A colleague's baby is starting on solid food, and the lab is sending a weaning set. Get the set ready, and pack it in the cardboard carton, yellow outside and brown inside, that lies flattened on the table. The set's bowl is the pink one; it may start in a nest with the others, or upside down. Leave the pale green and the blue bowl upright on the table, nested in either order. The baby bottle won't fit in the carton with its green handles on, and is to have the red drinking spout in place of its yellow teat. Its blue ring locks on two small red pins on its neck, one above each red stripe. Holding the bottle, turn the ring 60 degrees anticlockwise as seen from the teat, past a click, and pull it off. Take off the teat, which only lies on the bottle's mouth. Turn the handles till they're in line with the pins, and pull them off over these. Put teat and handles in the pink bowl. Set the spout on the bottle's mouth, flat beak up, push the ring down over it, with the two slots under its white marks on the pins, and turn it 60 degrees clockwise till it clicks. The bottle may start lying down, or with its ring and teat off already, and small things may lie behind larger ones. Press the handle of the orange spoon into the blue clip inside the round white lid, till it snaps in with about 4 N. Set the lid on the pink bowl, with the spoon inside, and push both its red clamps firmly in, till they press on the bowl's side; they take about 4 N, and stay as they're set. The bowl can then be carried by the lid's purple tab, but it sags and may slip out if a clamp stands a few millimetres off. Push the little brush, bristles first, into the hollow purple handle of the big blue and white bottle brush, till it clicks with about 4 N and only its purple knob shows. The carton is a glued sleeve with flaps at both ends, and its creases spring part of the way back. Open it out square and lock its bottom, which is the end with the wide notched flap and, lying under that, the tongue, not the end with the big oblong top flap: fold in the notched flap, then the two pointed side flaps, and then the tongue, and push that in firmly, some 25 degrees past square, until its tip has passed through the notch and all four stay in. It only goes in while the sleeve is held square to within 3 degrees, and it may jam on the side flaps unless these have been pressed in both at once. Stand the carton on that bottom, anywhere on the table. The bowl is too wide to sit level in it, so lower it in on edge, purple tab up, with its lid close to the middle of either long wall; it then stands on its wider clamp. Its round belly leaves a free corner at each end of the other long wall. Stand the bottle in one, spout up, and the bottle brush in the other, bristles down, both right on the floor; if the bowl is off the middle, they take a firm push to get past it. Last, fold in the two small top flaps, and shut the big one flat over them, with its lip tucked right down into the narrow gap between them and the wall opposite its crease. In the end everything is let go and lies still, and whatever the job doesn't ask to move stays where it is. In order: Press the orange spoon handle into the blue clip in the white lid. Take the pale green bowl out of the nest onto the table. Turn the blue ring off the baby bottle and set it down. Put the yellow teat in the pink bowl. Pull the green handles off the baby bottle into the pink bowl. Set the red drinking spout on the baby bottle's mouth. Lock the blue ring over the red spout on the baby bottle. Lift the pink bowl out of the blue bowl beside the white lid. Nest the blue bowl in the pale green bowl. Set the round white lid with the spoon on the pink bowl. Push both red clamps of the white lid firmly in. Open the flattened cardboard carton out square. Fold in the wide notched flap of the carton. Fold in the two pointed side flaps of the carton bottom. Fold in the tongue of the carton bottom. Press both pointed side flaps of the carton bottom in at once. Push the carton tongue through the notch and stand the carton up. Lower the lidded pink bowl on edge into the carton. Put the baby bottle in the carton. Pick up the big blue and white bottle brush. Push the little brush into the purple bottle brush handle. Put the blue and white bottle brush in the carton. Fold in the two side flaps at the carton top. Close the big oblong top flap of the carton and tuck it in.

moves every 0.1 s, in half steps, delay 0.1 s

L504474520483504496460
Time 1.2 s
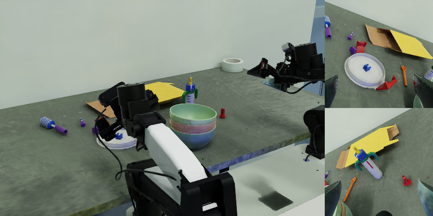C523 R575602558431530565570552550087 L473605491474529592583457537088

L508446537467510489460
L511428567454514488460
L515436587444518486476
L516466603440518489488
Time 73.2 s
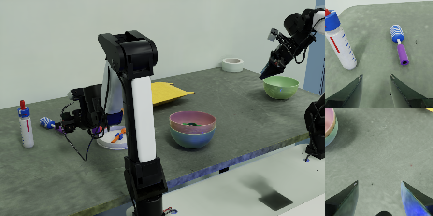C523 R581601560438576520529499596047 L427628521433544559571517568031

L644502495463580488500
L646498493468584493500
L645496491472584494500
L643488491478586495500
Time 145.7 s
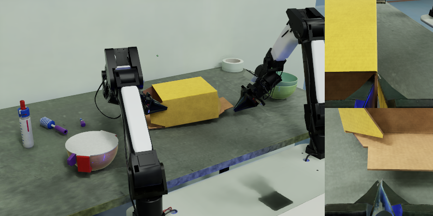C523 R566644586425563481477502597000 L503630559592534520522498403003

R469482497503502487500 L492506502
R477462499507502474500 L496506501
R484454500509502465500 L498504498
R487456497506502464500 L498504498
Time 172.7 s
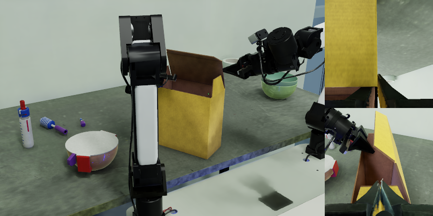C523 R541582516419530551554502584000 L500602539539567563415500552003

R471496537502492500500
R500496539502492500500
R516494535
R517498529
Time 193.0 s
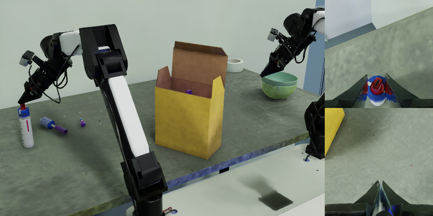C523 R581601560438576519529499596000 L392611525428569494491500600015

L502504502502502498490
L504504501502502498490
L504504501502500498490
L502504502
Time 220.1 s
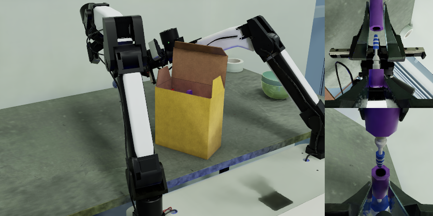C523 R466600575405529492475436573017 L478582562555553564476436573016

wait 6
L495506503
L492512508500502498490
L488516511
L486518511
L489510506
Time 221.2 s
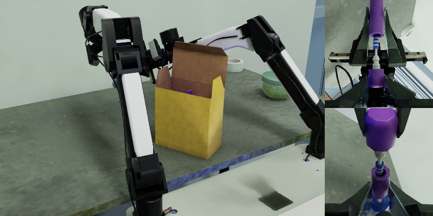C523 R466600575405529492475436573017 L477584563557553563477437574016

L495504503
hold
hold
L492510508
L485520516
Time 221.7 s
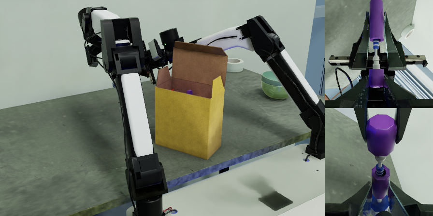C523 R465600575405529492475436573017 L476585564557553563477437574016

L482528518
L482526518
L483526518
L482526518
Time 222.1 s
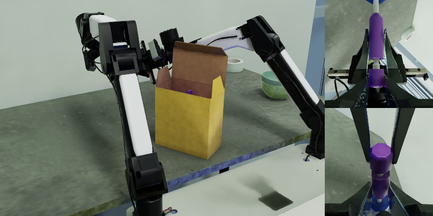C523 R465600575405529492475437573017 L474590567557553563477437574016

L482528518
R499496494 L478536521
R498494490 L479530515497496505490
R498492490 L481520508497494507490
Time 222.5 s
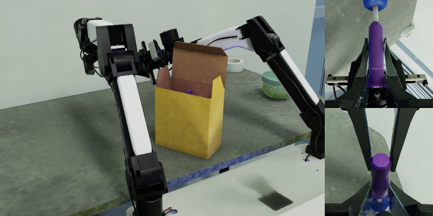C523 R466601577405530494476437574017 L473592570560550563477436573016

R497490488 L483518506498494509490
R497490488 L483518506498494509490
R497490488 L482518504498494509490
R498490490 L483518506498494509490
R498490490 L485518505495494507490
R498492490 L485518505495494507490
R500492490 L485518505495494507490
R500494490 L485520505497494507490
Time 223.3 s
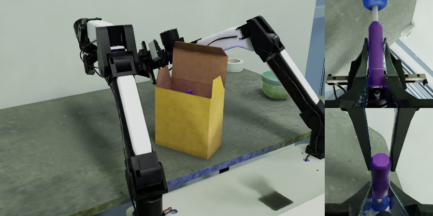C523 R466601577405530494476437573017 L473592570561549562477436573016

R500496492 L492504493497494507490
R500496492 L502488483498494509490
R499496496 L499492488495492507490
R501502506 L495500497497494505490
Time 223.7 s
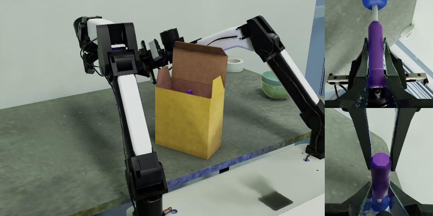C523 R466599575404528491474436573017 L473590568559551563477436573016

R503512512501506496490 L497508503497496503516
R503512512501506496490 L497508503498498502516
R503512512501506496490 L498508502498498502513
R504516526501510494490
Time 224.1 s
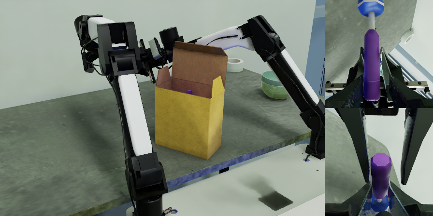C523 R465598571404527487472436572017 L472591569556553564477436573031

R505518532501512494490
R503514522501508496490 L502496500
R500514508 L502496498
R500512502
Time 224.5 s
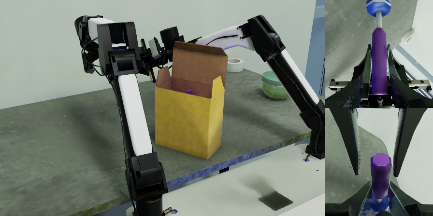C523 R465599574404528491475436572017 L472592569556553564477436573031

R500506502
hold
hold
hold
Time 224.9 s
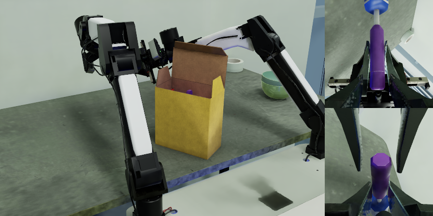C523 R466600575405529492474436573017 L472591568556553564477436573031

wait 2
R512514508489504494490 L485480479500502502500
R524528515479508488490 L468460456503504503500
R540544522463514481490 L473464461520518524500
R548544524454518479490 L489482478533532546500
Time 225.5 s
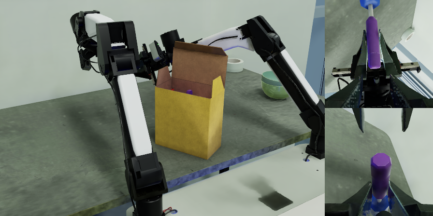C523 R468605577406534493474444578017 L469587564556553564480434573031

R545534519457516483490 L508502498540542559500
R539528512464514487490 L511508504542542562500
R521510502478508495490 L508510508543542564500
R507494494490502500490 L506508511545544564500
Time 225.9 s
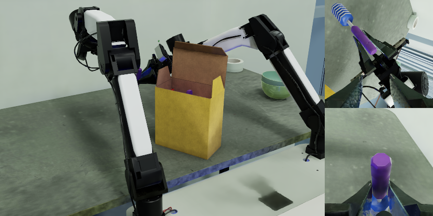C523 R476613581410543494478466592017 L470587563554556563520419555031

R501486494 L506510511543544564500
R499488494 L506510509543544564500
R499488494 L506508511543544564500
R499488494 L506506511543544564500
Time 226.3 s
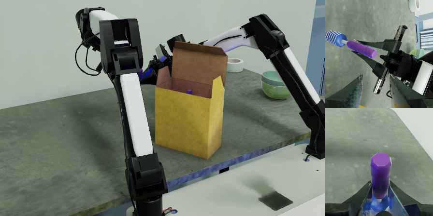C523 R477613581410543494479469593017 L472589564550559563561424523031

R499490494 L506506511541546565500
R499492496 L506506511541546565500
R500496498 L506506511541546565500
L506504511541546565500
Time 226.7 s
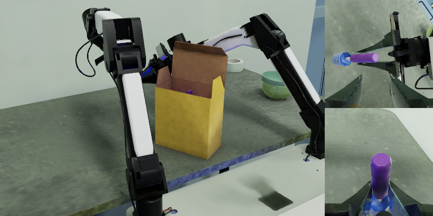C523 R477612580410542493479469593017 L473591566545562564586452485031

L506504511539546565500
L506504511537546566500
L506504511537546564500
L506504509537546564500
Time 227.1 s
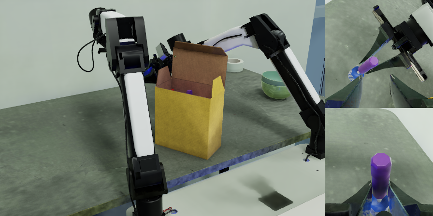C523 R477612580410542493479469593017 L475591568540563566588494452031

L506504509533542558500
L506502509528538551500
L503500505517522531500
L498500502507510515500
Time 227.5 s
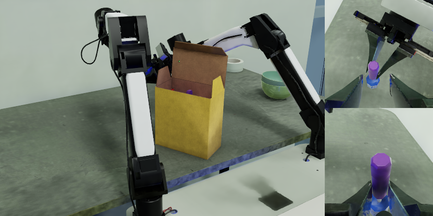C523 R477612580410542493479469593017 L477592569536564568569530435031

L498500502503502505500
hold
hold
hold
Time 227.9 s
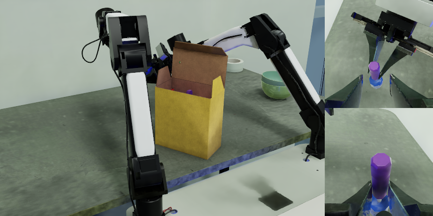C523 R477612580410542493479469593017 L477592569536564569566535434031

hold
L503514516503504495500
L509528533506506489500
L517536539504506489500
L522534536503502493500
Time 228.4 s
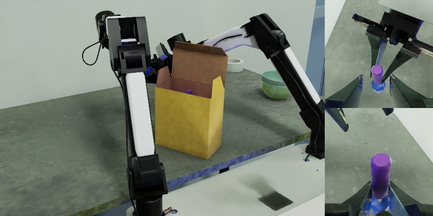C523 R477612580410542493479469593017 L477595573538561569566535433031

L519516522501502496469
L506506511502500498469
L498504502500498498483
L497504503
